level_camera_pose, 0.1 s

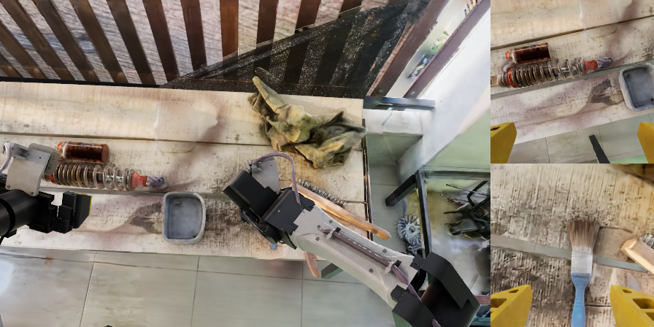R 27 819 252, -4 88 47, 99 -2 14, 61. L -349 638 211, 15 83 54, 97 0 -26, 94. Camera 904, -2 92 38, 100 2 0
R507705313496588547599498514061 L413659303515583554597500474094

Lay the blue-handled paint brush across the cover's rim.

R509707314498588548600498508062
